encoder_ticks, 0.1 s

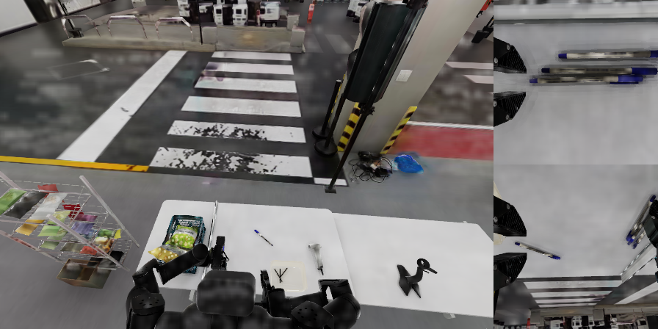R joints -49 -49 114 -133 -31 70 -67, 311 -137 142, 85 18 -49, 50 -2 87, 20. L joints -40 34 -66 -90 123 37 74, 345 110 48, 3 1 -100, 1 -100 -1, 23. Camera -56 -59 1377, 70 3 -72, 5 -100 1
1487,1492,3342,532,1699,2846,1285,20,1594,2430,1293,1027,3447,2470,2895,23

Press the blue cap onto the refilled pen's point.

1487,1492,3342,532,1699,2846,1285,20,1590,2446,1307,989,3474,2468,2924,27
